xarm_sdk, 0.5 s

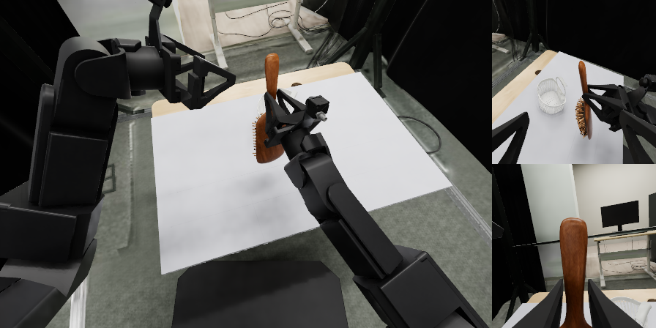R 552 -25 250, 90 38 23, 42 -89 -16, 26. L 533 86 332, 48 -79 -39, -79 -58 21, 99. Base. Camera 217 25 572, 49 2 -87, 0 -100 -2
right.set_servo_cartesian([552.1, -25.2, 249.6, -34.3, -74.0, -121.6])
right.set_gripper_position(219)
left.set_servo_cartesian([533.0, 85.8, 332.4, 151.6, -63.8, -27.7])
left.set_gripper_position(842)
base.move(0.0, 0.0, 0.0)

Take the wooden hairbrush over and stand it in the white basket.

right.set_servo_cartesian([556.3, -10.3, 251.2, -18.8, -70.0, -132.6])
right.set_gripper_position(0)
left.set_servo_cartesian([537.9, 67.5, 334.5, 150.7, -63.9, -28.6])
base.move(-0.2, -0.3, 0.0)
